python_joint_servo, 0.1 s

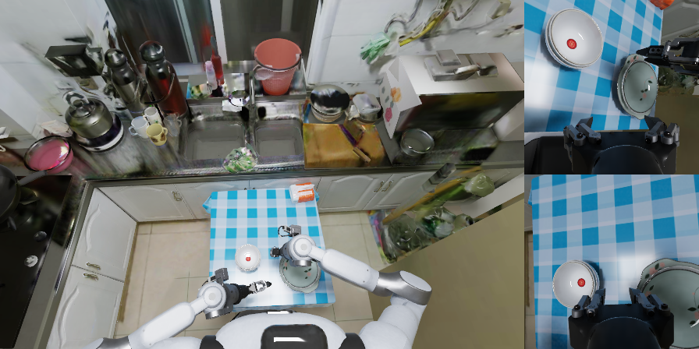R joints -27 52 -37 111 126 -23 68, 363 -33 135, 17 23 -96, -2 -97 -24, 41. L joints 67 -34 16 -127 -114 16 -41, 228 30 151, 20 -58 -79, 18 -77 61, 89. Camera 76 44 1363, 49 -2 -87, -3 -100 1
right.servo_j([-0.463, 0.913, -0.651, 1.930, 2.203, -0.400, 1.190])
right.gripper.move(0.041)
left.servo_j([1.163, -0.595, 0.279, -2.221, -1.985, 0.282, -0.715])
left.gripper.move(0.089)

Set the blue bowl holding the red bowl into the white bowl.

right.servo_j([-0.476, 0.783, -0.617, 2.007, 2.242, -0.440, 1.151])
right.gripper.move(0.083)
left.gripper.move(0.090)
